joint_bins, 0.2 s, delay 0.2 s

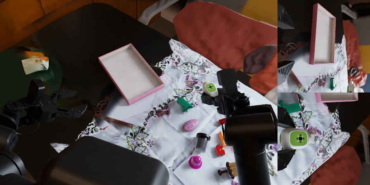R joints -27 -25 17 -116 -7 79 28, 591 -171 112, 63 32 -71, 56 -82 13, 50. L joints 31 26 33 -141 18 48 -42, 388 301 111, 74 -41 -54, -51 -86 -3, 73. Camera 25 -70 876, 52 19 -83, 34 -94 0

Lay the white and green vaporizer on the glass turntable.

124 122 144 118 128 128 130 17 120 140 119 144 126 105 115 173
